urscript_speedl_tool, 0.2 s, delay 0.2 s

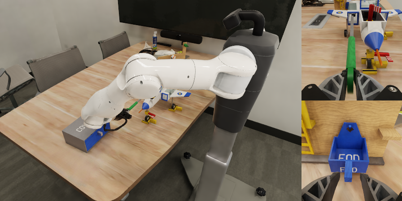R 234 672 1313, -36 47 81, 91 0 41, 32. L -120 620 813, 43 50 76, 87 0 -49, 7. Camera 744, 0 56 83, 100 0 0

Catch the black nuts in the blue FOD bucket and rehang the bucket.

speedl(in_tool([-0.002, 0.002, 0.016, 0.00, 0.00, 0.00]), a=5) # right
rq_move(155) # right
speedl(in_tool([-0.001, 0.000, 0.001, 0.00, 0.00, 0.00]), a=5) # left
rq_move(255) # left
